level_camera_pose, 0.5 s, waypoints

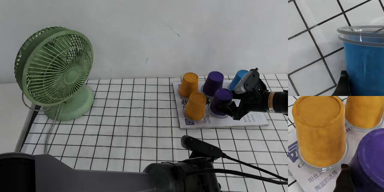R 241 519 438, -62 57 54, 64 -2 77, 59. L 104 540 187, 15 94 30, 88 1 -47, 60. Camera 584, -2 74 67, 100 3 0
R560630359438557554564498577059 L526635297515594530588501453060

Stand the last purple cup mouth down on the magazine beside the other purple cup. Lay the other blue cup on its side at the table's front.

R560632359436556553564500577042 L527637296516594530588500452042
